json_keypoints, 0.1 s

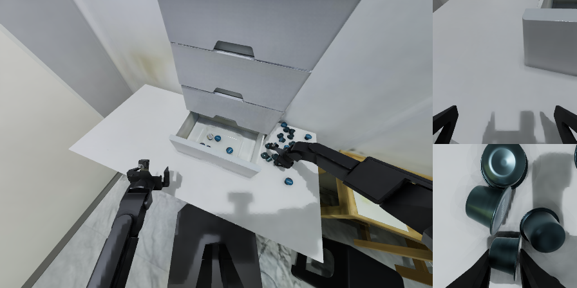R 475 -346 20, 6 7 -100, 77 -64 0, 28. L 393 275 141, 84 9 -54, 1 -99 -15, 99. Base. Camera 214 24 655, 51 -3 -86, 0 -100 3
{"right": {"points": [467.5, -354.5, 139.0, 456.1, -330.5, 19.5, 493.3, -361.3, 19.6]}, "left": {"points": [292.3, 264.5, 205.9, 393.5, 216.6, 132.5, 392.2, 334.4, 150.4]}, "base": [0.0, 0.0, 0.000]}

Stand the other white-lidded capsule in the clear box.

{"right": {"points": [467.6, -354.3, 139.0, 457.8, -331.6, 19.6, 491.8, -359.7, 19.6]}, "left": {"points": [292.3, 264.5, 205.8, 393.5, 216.5, 132.4, 392.2, 334.4, 150.3]}}
